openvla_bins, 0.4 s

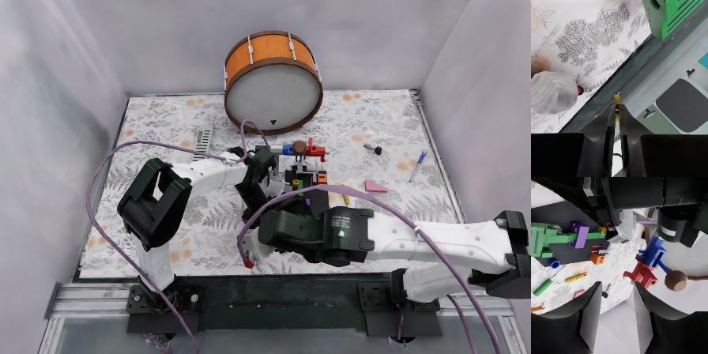R 59 71 690, -32 -17 93, -35 -89 -28, 31. L 2 168 810, 45 79 42, 68 1 -73, 4. Camera 853, -2 -51 -86

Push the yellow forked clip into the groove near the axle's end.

114 167 145 143 131 94 86 132 120 128 108 112 100 0
